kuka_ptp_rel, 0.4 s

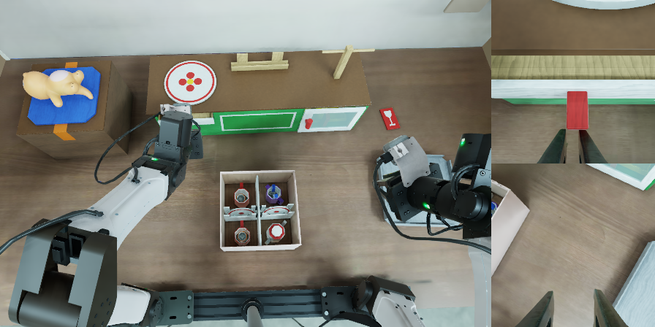R joints -17 59 62 -69 -21 -39, 228 -254 230, 45 24 -86, 45 -89 -1, 22. L joints -16 94 49 -2 -11 -12, 410 172 97, 69 2 -73, 3 -100 0, 7. Camera 68 28 791, 35 -1 -94, -3 -100 0

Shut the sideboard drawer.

R: PTP_REL {A1 -0.04, A2 -0.03, A3 -0.17, A4 -0.02, A5 -0.13, A6 -0.04}
R: GRIP(23.0)
L: PTP_REL {A1 -0.24, A2 -0.69, A3 -0.15, A4 -0.52, A5 -0.26, A6 -0.23}
L: GRIP(6.7)
